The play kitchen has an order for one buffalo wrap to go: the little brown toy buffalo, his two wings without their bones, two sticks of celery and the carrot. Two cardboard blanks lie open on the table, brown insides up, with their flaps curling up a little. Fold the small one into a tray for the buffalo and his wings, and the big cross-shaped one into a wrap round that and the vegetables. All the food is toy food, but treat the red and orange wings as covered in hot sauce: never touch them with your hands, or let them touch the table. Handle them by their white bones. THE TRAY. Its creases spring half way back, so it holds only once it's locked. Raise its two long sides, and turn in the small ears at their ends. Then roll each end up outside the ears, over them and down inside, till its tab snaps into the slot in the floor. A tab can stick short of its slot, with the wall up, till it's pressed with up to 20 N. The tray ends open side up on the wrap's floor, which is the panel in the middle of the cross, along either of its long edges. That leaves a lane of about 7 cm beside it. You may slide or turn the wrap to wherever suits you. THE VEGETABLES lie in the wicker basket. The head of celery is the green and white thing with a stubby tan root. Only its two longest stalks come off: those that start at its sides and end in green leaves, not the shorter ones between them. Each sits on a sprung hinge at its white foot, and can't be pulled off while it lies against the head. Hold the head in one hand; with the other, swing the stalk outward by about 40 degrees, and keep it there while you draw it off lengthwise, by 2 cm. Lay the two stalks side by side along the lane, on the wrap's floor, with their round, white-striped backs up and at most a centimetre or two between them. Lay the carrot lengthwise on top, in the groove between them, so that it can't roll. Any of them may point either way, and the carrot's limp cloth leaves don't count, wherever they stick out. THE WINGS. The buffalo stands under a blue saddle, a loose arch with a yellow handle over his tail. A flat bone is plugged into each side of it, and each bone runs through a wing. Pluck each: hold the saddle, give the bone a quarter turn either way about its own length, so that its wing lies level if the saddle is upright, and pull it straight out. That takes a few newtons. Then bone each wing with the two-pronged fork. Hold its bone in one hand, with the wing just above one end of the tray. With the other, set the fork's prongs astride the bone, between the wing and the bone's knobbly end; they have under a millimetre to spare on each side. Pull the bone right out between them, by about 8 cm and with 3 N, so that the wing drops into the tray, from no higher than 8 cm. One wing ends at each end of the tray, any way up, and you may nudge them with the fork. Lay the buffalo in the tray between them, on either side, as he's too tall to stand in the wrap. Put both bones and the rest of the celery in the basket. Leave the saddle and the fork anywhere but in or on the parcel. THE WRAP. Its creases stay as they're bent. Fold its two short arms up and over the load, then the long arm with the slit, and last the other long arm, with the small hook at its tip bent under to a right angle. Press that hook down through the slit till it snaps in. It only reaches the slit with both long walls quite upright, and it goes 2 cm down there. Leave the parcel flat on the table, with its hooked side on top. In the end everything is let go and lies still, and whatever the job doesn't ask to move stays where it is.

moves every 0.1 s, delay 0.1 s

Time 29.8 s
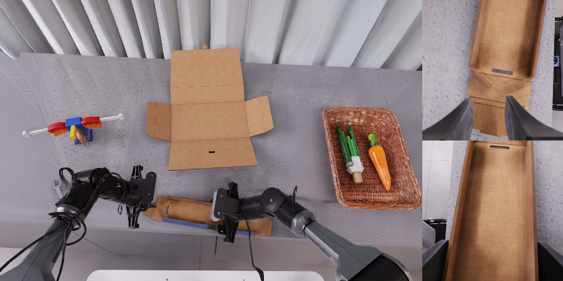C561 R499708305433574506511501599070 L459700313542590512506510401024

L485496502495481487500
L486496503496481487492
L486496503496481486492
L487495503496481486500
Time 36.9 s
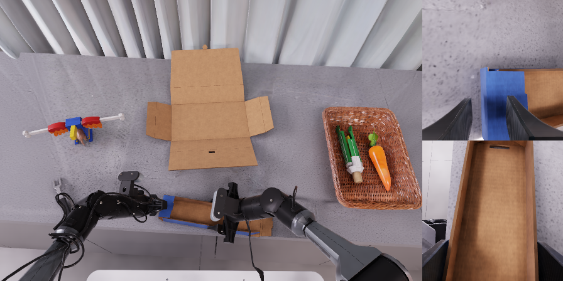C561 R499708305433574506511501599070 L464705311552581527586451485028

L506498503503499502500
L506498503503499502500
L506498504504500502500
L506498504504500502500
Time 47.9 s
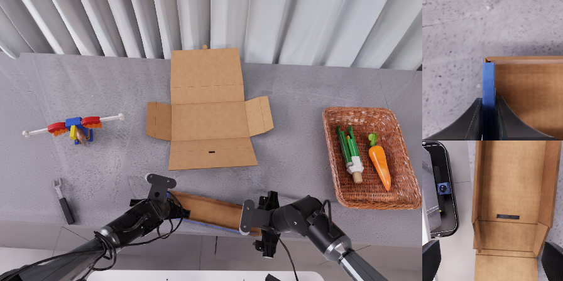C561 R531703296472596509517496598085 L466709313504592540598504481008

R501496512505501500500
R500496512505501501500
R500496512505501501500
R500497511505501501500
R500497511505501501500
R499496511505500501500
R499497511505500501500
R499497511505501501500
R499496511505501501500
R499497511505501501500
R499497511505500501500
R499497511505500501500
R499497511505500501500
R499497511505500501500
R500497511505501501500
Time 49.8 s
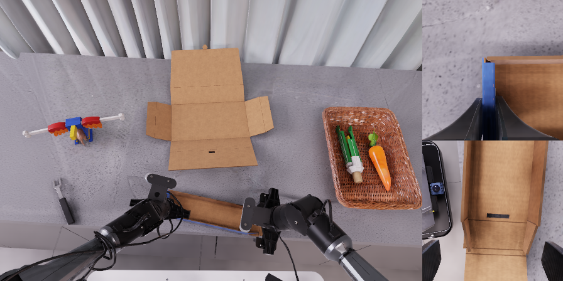C561 R531702298472595512517492598085 L466709313504591540598504481008

R499499504
R499499503
R499499503
R500499503
R500499503
R499499503
R499499503
R499499503
R499499503
R499499503
R500499503
R500500502
hold
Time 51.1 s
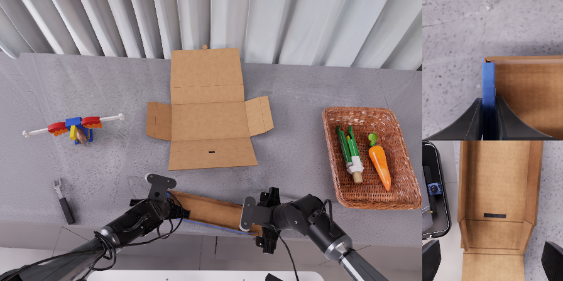C561 R531702299472595514518491598085 L466709313504591540598504481008

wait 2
R500506502499500501500
R500512503497501501500
R500517503495502501500
R501521502494503501500
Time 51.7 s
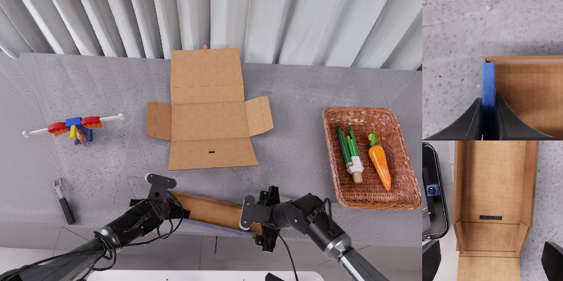C561 R531703300472595514518491598085 L466709313504591540598504481008

R501517500495502501482
R501511498497501501482
R501507497498500500475
R501506498498500500484
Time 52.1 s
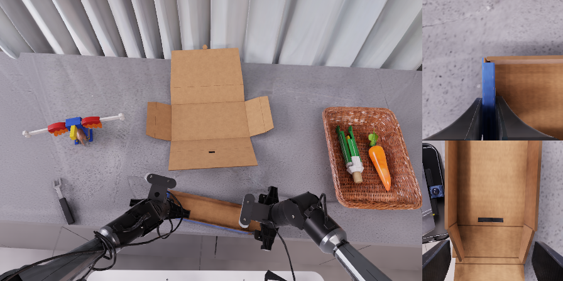C561 R531706301471595512520494598064 L466709313504591540598504481008

R501505498498500500471
R501506497498500500478
R496506497498500500489
R491506498
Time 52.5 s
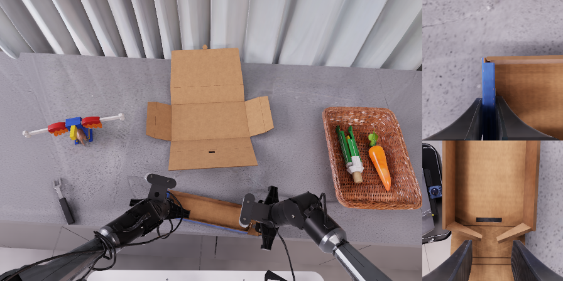C561 R531707301471595512520494598032 L466709313504592540598504481008

R487506499
R484505500
R483504502
R483503503
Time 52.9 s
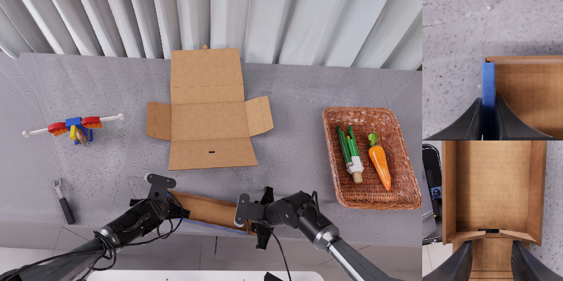C561 R528708301472595510521496598032 L466709313504592540598504481008

R492484502506500502500
R500464501512500504500
R512467499509507507500
R521478496504514509500
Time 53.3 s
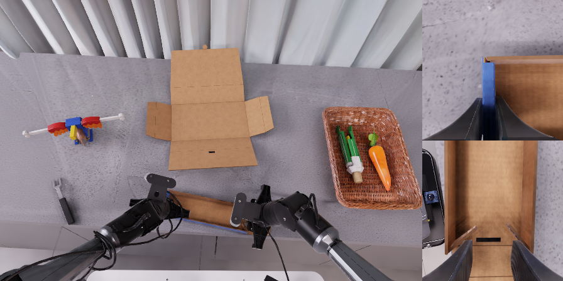C561 R526703302470594517522489597032 L466709313503592540598504481008

R527492494499519511491
R528499492497521512491
R526499493497522513495
R524498495499523513500
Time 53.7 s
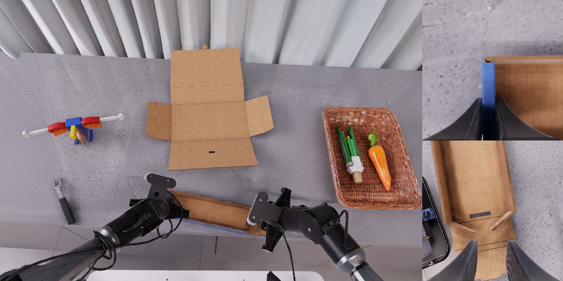C561 R535699301464590526541491591023 L466709313503592540598504481008

R523498497501523513492
R523498498502523513492
R522498499503523513500
R521498499503523513500
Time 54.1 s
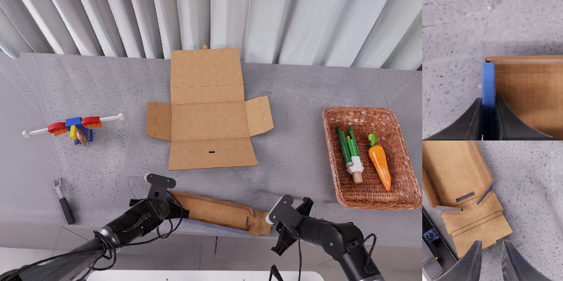C561 R543698299461584537564495577016 L466709313503592540598504481008

R513499500500521513500
R505500501496520512500
R500500502493518512500
R499501502492518512500
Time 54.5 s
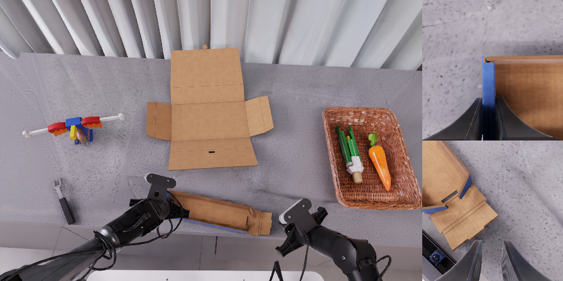C561 R548697298461580546579503561016 L466709313503592540598504481008

R499502502492517511500
R498502502491517512500
R498502502491517512500
R498502501491517511500
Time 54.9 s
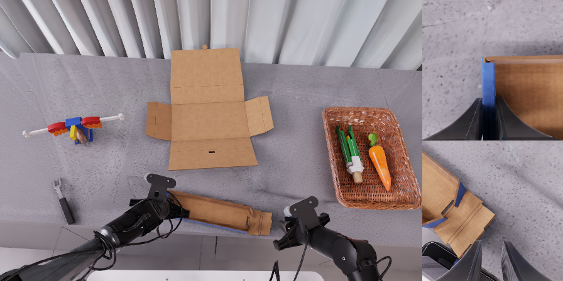C561 R548697298461580546588517544016 L466709313503592540598504481008

R498502501491517511500
R499502501491517511500
R499502501492516511500
R499502501492516511500
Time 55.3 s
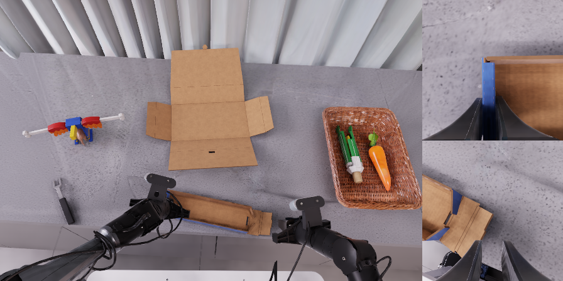C561 R548697298462580547592530525016 L466709313504592540598504481008

R498502501492516511500
R498502501491517511500
R498502501491517511500
R499502501491517511500
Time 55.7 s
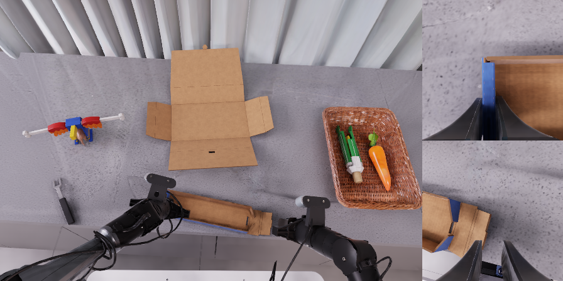C561 R548697298462580547591541505016 L466709313504592540598504481008

R499502501492516510500
R499502501492516510500
R499508501495511507484
R500513501497505504484
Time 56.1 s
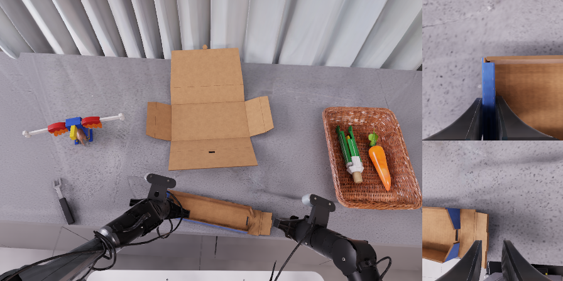C561 R548698298462580547586549485010 L466709313504592540598504481008

R500515501
R500513502
R500512503
R501511503
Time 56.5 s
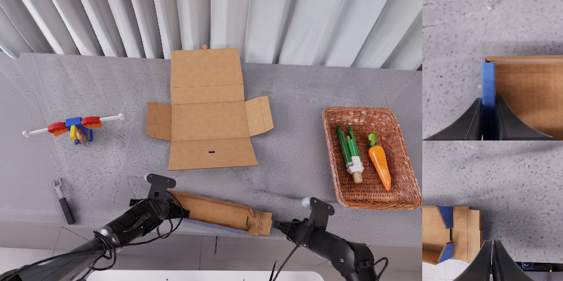C561 R549701297462580546585550483000 L466709313504592540598504481008

R501512503
R501512502
R500510502
R500507502
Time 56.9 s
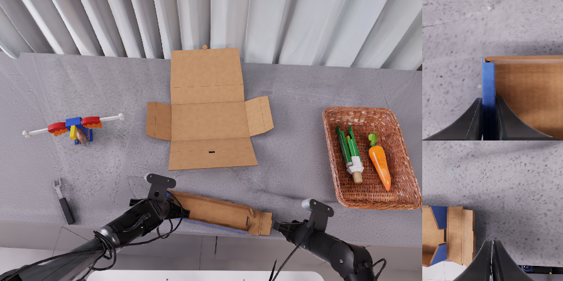C561 R549704297462579547585551483000 L466709313504592540598504481008

R499505503
R499504503
R499504502
R499504502
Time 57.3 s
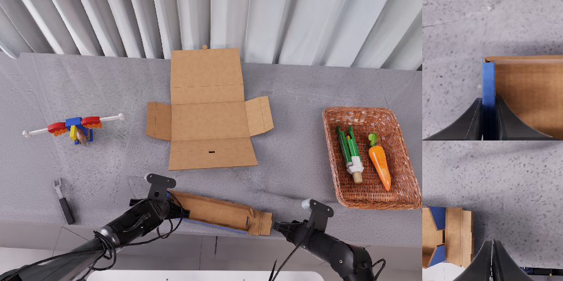C561 R549704297462579548584551484000 L466709313504592540598504481008

R499504502
R499504501
R499504501
R499504501
R499504502
R499504502
R499504501
R499504501
R499504502
R499504502
R499504501
R499504502
R499504502
R499504502
R499504502
R499504502
R499503501
R500503501
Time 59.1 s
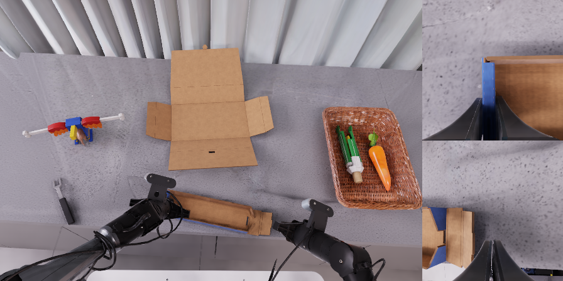C561 R549704297461579548584551483000 L466709313504592540598504481008

R500503501
R500503501
R499511502498501500514
R497518503498501500507
R495521504
R493520505499500500500
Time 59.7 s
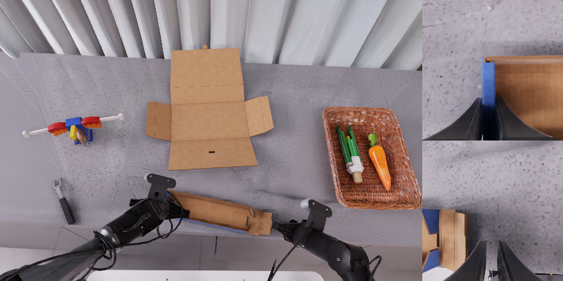C561 R549707298462580547584551481007 L466709313504592540598504481008

R488512506
R485504506
R485494505501500500517
R487487506502500499517
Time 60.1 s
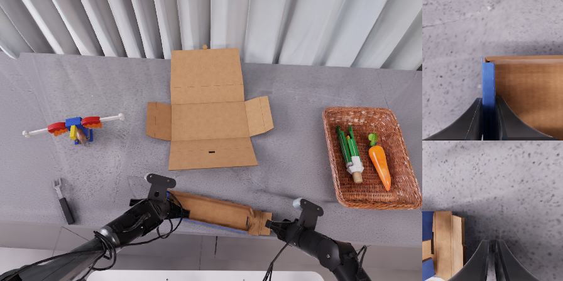C561 R545711299462580546584551480009 L466709313504592540598504481008

R487483506502499499517
R485481507502499499508
R483483507
R481485507502499500500
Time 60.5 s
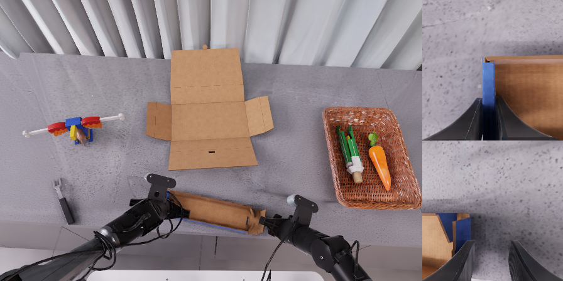C561 R540707300462580546584551481028 L466709313504592540598504481008

R480491507
R478495508504499500500
R478497509504499500500
R479497509505499500500
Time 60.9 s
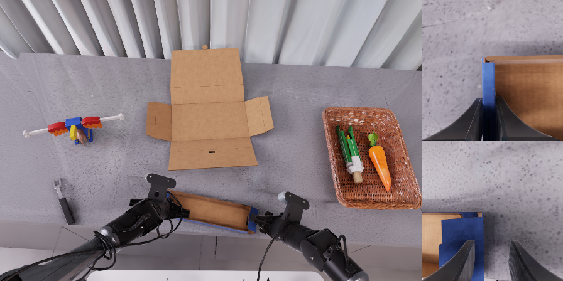C561 R535706301462581545584550480028 L466709313504592540598504481008

R482497508504499500500
R489497507504498500500
R491497506504498500500
R491497505504498500500
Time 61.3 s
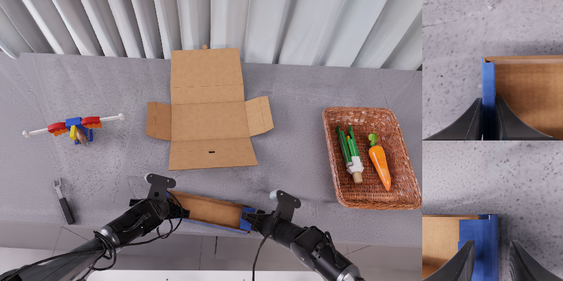C561 R530706303462580546584551480028 L466709313503592540598505481008

R489497505504498500500
R489496506504498499500
R488496506504497499500
R490494506504497500500
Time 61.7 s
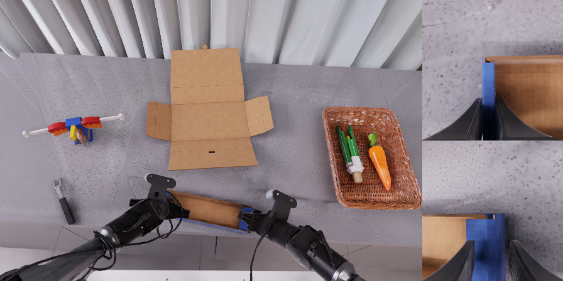C561 R528707303462580546584551480028 L466709313503592540598504481008

R493494505505497500500
R495493505505498500500
R496493505505498500500
R496493505505498500500
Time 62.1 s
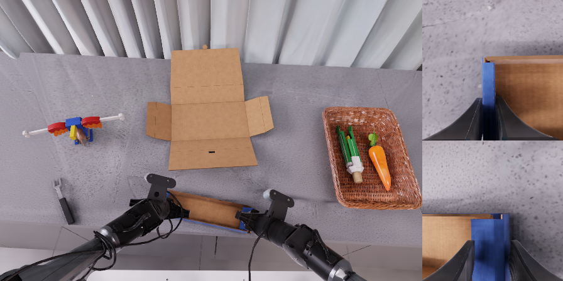C561 R527707303463581546584550480028 L466709313503592540598504481008

R496493505505497500500
R496493505505497500500
R496493505505497500500
R496493505505497500500
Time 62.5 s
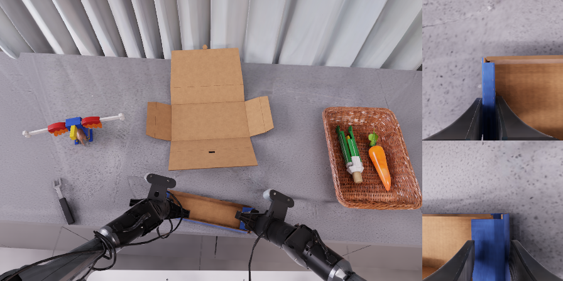C561 R527707303463581546584550480028 L466709313504592540598504481008

R496493505505497500500
R496493505505497500500
R496493505505497500500
R496493505505497500500
R497493505504498501500
R497493504504498501500
R497494504503499501500
R497494504
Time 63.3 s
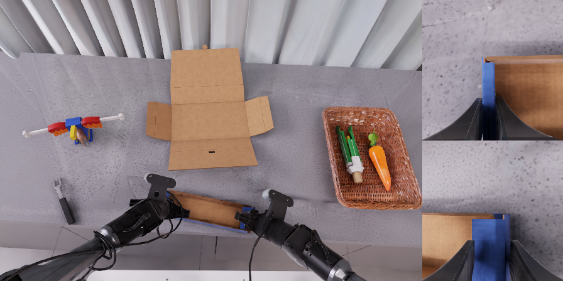C561 R527707303463580547585549483028 L466709313504592540598504482008

R497494503
R499499501500500497500
R501503499498500492500
R502504499498500489494
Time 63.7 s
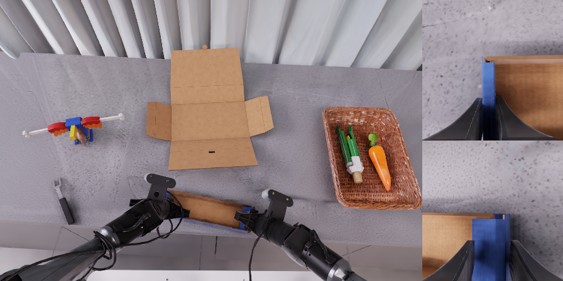C561 R526707304464581546586548483028 L466709313504592540598504482008

R503505499498500487494
R506508498496501484500
R508510497495502481500
R510509497495502479500
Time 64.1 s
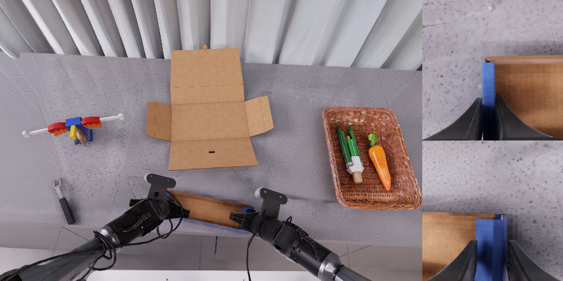C561 R526708304476586544592535483024 L466709313503592540598504482008

R511508498496502478500
R514508497496503479500
R516509496496503480500
R517507496497503484500
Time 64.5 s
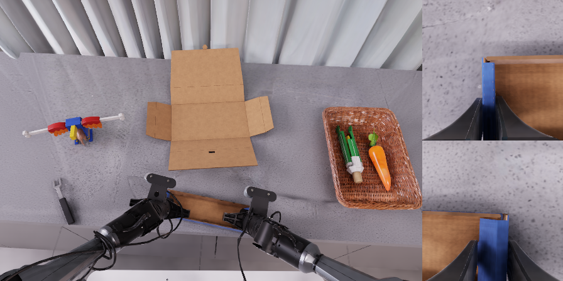C561 R526710303492591540597516482023 L466709313504591540598504481008

R518506497497503483500
R518504498498503481500
R518502499499503484488
R519501500500503489488
